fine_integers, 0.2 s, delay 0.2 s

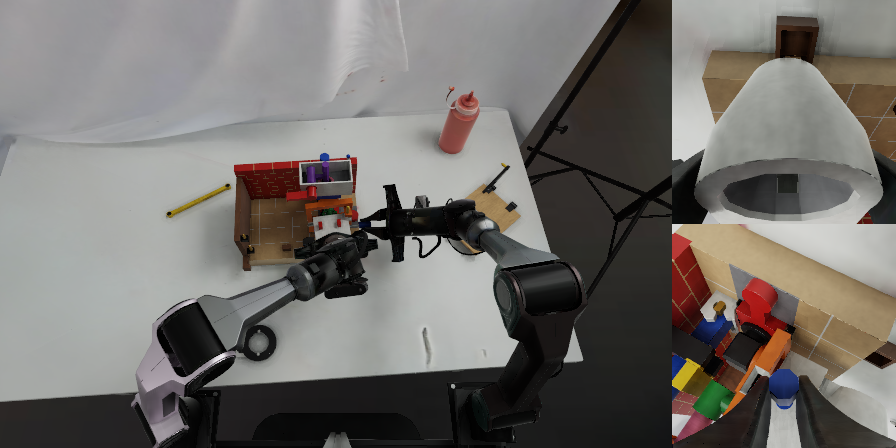R 381 -85 107, 26 75 -61, -86 -10 -49, 14. L 328 -9 119, 49 6 -87, -11 99 1, 78. Camera -7 -10 940, 42 0 -91, -3 -100 -1
38060,-8502,10682,-18260,12977,3124,1445,32831,-882,11916,-1347,26220,500,7755

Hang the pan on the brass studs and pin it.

37889,-7216,10701,-18193,12966,3159,0,32924,-680,11915,-1260,26168,463,3674
